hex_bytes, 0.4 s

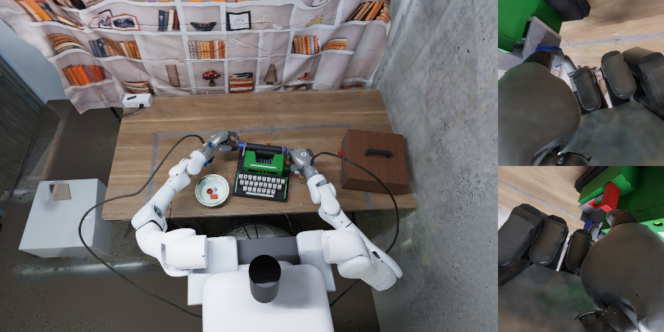R 167 1218 683, -21 91 36, -13 34 -93, 18, tips -45 -150 231, -44 -176 231, -14 -138 140, 5 -143 133, 20 -150 124. L -66 1233 784, 71 71 6, -8 0 100, 0, tips -56 164 213, -58 169 214, -32 150 130, -9 154 129, 2 168 111. Camera 1332, -1 88 47, 100 1 0

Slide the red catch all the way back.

8107FF81E800800800C6D8008008008008008008008008008008008008008008008007FB801800800800FFF800800800800800800800800800800800800800800800
